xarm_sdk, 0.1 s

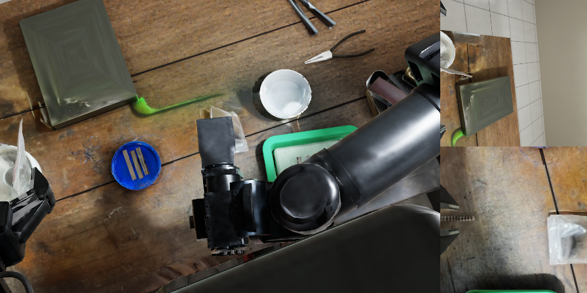R 221 -11 35, 0 1 -100, -26 -97 -1, 21. L 354 237 224, 81 -9 -58, -13 -99 -3, 107. Camera 147 20 853, 23 -9 -97, -35 -94 0
right.set_servo_cartesian([221.3, -10.8, 34.8, -179.5, 0.2, -15.1])
right.set_gripper_position(171)
left.set_servo_cartesian([354.1, 237.2, 224.2, -177.1, -54.4, -9.7])
left.set_gripper_position(850)

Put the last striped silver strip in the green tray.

right.set_servo_cartesian([223.4, -11.3, 29.7, -179.9, -0.4, -14.8])
right.set_gripper_position(174)
